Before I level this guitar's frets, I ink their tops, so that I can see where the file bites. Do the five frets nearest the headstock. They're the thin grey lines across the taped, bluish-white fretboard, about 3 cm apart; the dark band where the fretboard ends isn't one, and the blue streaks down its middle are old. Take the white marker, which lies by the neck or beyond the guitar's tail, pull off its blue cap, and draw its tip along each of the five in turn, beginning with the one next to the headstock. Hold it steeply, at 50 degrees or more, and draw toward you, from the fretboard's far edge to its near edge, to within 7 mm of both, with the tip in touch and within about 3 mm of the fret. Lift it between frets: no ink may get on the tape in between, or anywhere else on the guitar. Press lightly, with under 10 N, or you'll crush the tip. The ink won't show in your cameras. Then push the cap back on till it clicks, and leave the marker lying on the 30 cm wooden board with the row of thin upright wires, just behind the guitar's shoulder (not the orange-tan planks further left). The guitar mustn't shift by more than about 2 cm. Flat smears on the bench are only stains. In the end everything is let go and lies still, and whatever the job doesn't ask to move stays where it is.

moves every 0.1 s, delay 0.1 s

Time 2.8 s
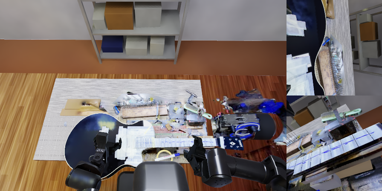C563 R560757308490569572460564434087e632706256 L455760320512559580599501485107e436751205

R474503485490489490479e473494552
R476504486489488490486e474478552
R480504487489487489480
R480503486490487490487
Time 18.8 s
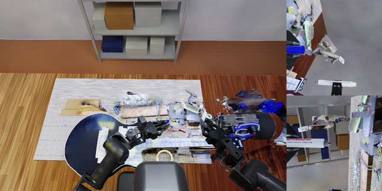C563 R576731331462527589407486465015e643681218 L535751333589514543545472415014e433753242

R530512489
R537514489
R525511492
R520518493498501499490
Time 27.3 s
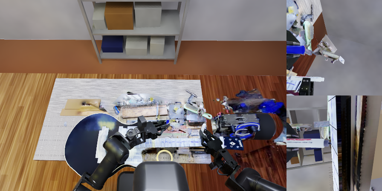C563 R579758325463528589407487466015e643688228 L535751333589514543545472415014e433753242

R499503487
R500503485
R500503485
R500503485
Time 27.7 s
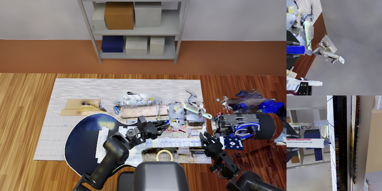C563 R579758321463527589407487465015e643687226 L535751333589514543545472415014e433753242

R500503486
R500503487
R500503491
R500503493
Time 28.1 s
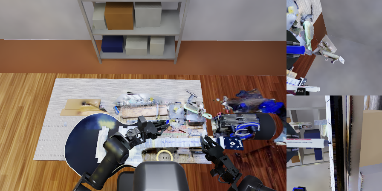C563 R579758316463527589407487466015e643686223 L535751333589514543545472415014e433753242

R500499496
R500495497
R493492507
R488491516
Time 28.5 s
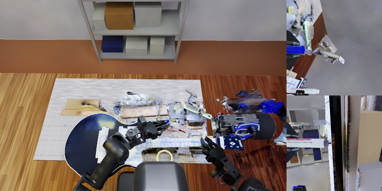C563 R579758315464529588407486466015e643685222 L535751333589514543545472415014e433753242

R486490518
R492493511
R493494509
R493496509
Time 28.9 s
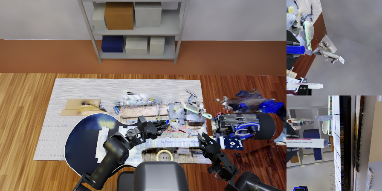C563 R575756320464529588407486466015e643686225 L535751333589514543545472415014e433753242

R492495510
R494496508
R495496507
R495497507
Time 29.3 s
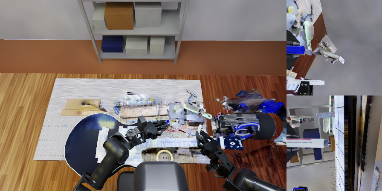C563 R573755323463529588407486466015e643688227 L535751333589514543545472415014e433753242

R495496507
R496497507
R497497505
R499498503
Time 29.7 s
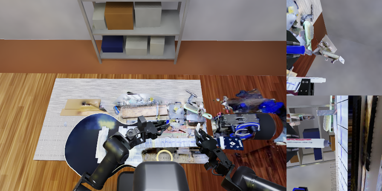C563 R571755325463529588407486466015e643688229 L535751333589514543545472415014e433753242

R500498502
R500498502
R499498501
R499498501
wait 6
R500505500
R500509500
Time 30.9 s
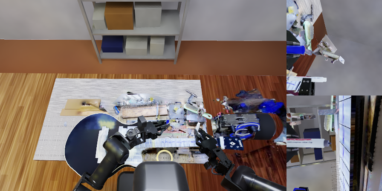C563 R571754325463528589407486466015e643689230 L535751333589514543545472415014e433753242

R502511498
R502510498
R502508499
R501507499
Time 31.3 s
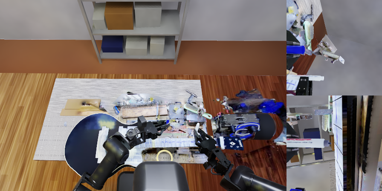C563 R571757325463528589407486466015e642690231 L535751333589514543545472415014e433753242

R501505498
R501505497
R501504494
R501503490
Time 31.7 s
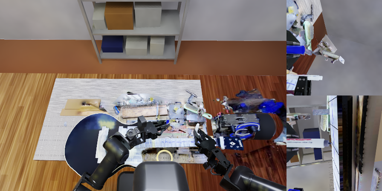C563 R571758325463528589407486466015e642691232 L535751333589514543545472415014e433753242

R501502487
R501502485
R501503485
R501503485
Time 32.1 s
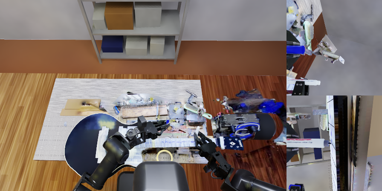C563 R571758321463528589407487465015e643690229 L535751333589514543545472415014e433753242

R501502486
R501502487
R501502490
R501502493
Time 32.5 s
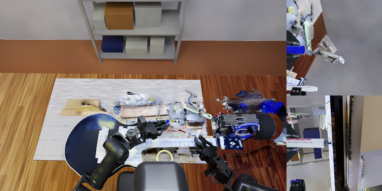C563 R571758316463528589407487465015e643688227 L535751333589514543545472415014e433753242

R501498496
R501494497
R496492506
R490492515
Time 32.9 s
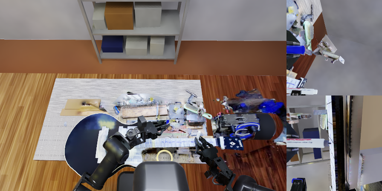C563 R571757315463529588407486466015e643688226 L535751333589514543545472415014e433753242

R485494522
R483498525
R488502520
R493504512
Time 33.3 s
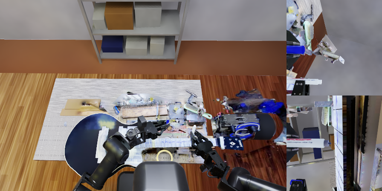C563 R565756323463529588407486466015e642691232 L535751333589514543545472415014e433753242

R499506505
R501506502
R502505500
R501506499
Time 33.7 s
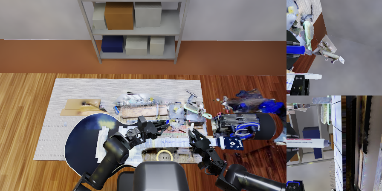C563 R564757325463528589407486466015e642693236 L535751333589514543545472415014e433753242

R501505498
R501505498
R501503494
R501503490
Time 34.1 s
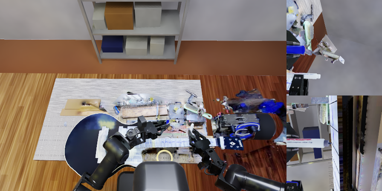C563 R564758325463528589407486466015e641694236 L535751333589514543545472415014e433753242

R501503487
R501502485
R501502484
R501503485
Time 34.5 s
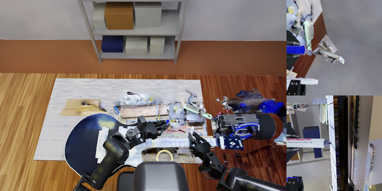C563 R564758321463528589407487465015e642693234 L535751333589514543545472415014e433753242

R500503486
R500502487
R501502490
R501502493
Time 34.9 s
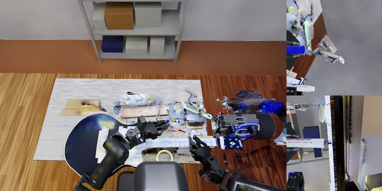C563 R564758316463528589407487465015e642692231 L535751333589514543545472415014e433753242

R501498496
R501494497
R501485499
R501477500
